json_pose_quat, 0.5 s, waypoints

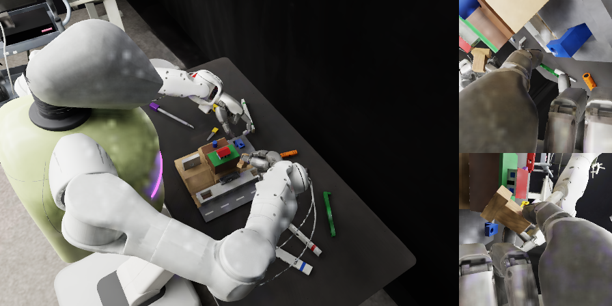R 434 -73 159, -50 77 -38, -75 -17 64, 20, tips -39 -79 198, -37 -105 197, -20 -74 103, 1 -77 96, 20 -84 87. L 497 73 89, -20 -68 -70, 98 -15 -13, 33, tips -46 72 200, -44 113 200, -20 74 102, 0 76 96, 18 82 86. Camera 68 -598 1023, 30 52 -80, 86 -50 0
{"right": {"position": [0.434, -0.073, 0.159], "rotation": [0.063, -0.529, 0.642, 0.551], "gripper": 0.020, "thumb": [-0.039, -0.079, 0.198], "index": [-0.037, -0.105, 0.197], "middle": [-0.020, -0.074, 0.103], "ring": [0.001, -0.077, 0.096], "little": [0.020, -0.084, 0.087]}, "left": {"position": [0.497, 0.073, 0.089], "rotation": [0.200, 0.685, 0.619, -0.329], "gripper": 0.033, "thumb": [-0.046, 0.072, 0.200], "index": [-0.044, 0.113, 0.200], "middle": [-0.020, 0.074, 0.102], "ring": [0.000, 0.076, 0.096], "little": [0.018, 0.082, 0.086]}}

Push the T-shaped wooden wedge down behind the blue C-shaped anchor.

{"right": {"position": [0.454, -0.025, 0.203], "rotation": [0.081, -0.314, 0.585, 0.743], "gripper": 0.000}, "left": {"rotation": [0.200, 0.685, 0.619, -0.328], "gripper": 0.035, "index": [-0.043, 0.112, 0.200]}}
